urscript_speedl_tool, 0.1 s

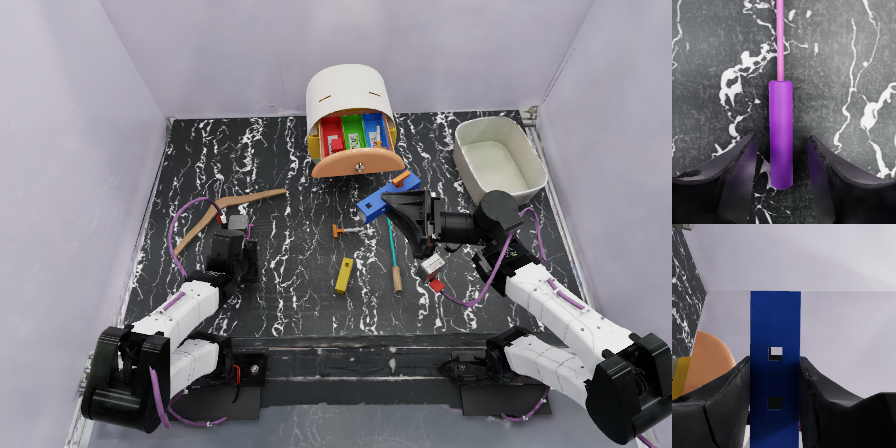R 75 638 408, -100 -3 9, 2 -100 -3, 32. L -253 931 418, -3 76 65, 100 0 3, 39. Camera 951, -2 86 50, 100 3 0

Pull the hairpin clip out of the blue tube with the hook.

speedl(in_tool([0.000, 0.000, 0.000, 0.00, 0.00, 0.00]), a=5) # right
rq_move(255) # right
speedl(in_tool([-0.011, -0.006, 0.003, 0.01, -0.03, 0.01]), a=5) # left
rq_move(158) # left
